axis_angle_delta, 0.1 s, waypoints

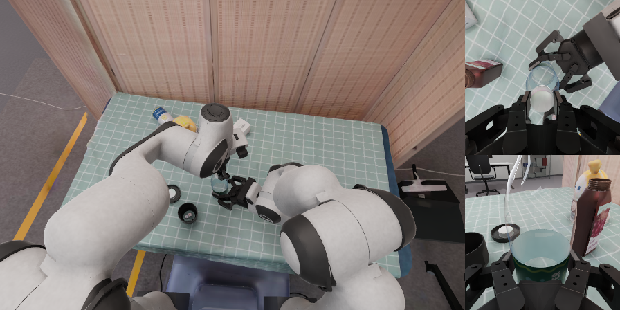R 442 46 89, 43 83 -34, 89 -47 -1, 61. L 443 46 232, 0 0 -100, -91 -43 0, 30. Camera 63 7 1041, 48 -1 -88, 3 -100 2

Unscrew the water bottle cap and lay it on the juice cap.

right position: 0.0 0.0 0.0; rotation: -0.45 0.79 0.42 0.3; gripper: 2.2
left position: -0.1 0.0 0.0; rotation: 0.00 0.00 1.00 18.0; gripper: 0.0
